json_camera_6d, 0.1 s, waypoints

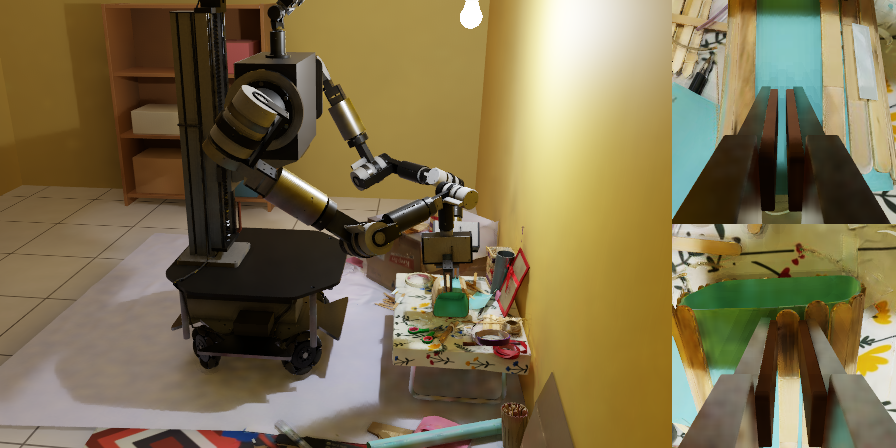R 330 183 1881, 9 94 34, -99 4 16, 8. L 364 153 1950, -7 94 -34, -99 -4 9, 3. Base. Camera 914, 0 -94 -34
{"right": {"position": [0.330, 0.183, 1.881], "rotation": [-0.139, 0.348, -0.927, -0.986, 0.037, 0.161], "gripper": 0.008}, "left": {"position": [0.364, 0.153, 1.950], "rotation": [-0.075, -0.342, -0.937, -0.995, -0.038, 0.093], "gripper": 0.003}, "base": [0.000, 0.000, 0.000]}

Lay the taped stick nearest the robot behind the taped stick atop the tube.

{"right": {"position": [0.329, 0.182, 1.881], "rotation": [-0.140, 0.348, -0.927, -0.986, 0.035, 0.162], "gripper": 0.012}, "left": {"position": [0.363, 0.152, 1.950], "rotation": [-0.073, -0.341, -0.937, -0.995, -0.037, 0.091], "gripper": 0.003}, "base": [0.000, 0.000, 0.001]}
